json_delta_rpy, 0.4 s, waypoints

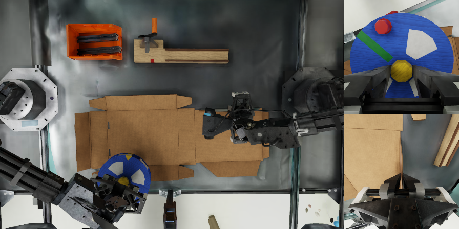R -41 -205 45, 24 0 -97, 97 3 24, 2. L -247 140 139, 1 0 -100, 37 93 1, 30. Camera -22 5 864, -3 -1 -100, 0 -100 1

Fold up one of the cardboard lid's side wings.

{"right": {"position": {"x": 1.9, "y": 1.8, "z": 1.2}, "rotation": {"roll": 0.1, "pitch": -0.1, "yaw": -0.8}, "grip": 0.37}, "left": {"rotation": {"roll": 0.1, "pitch": 0.0, "yaw": 0.0}, "grip": 0.00}}
